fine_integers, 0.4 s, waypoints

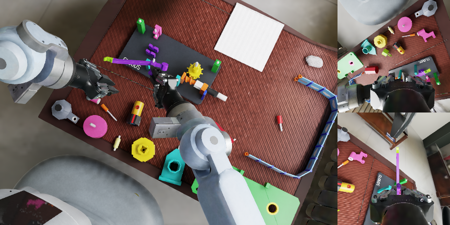R 478 -10 168, 48 68 -56, 71 8 70, 11. L 377 34 257, 21 -38 -90, 54 82 -22, 21. Camera 266 -169 1118, 13 7 -99, 45 -89 0
47762,-994,16776,15323,22906,14692,1080,37685,3428,25676,7446,26944,-4526,2105

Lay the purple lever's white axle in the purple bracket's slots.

54196,2008,13747,21863,23896,10082,0,37764,3318,25717,7429,26920,-4552,2119
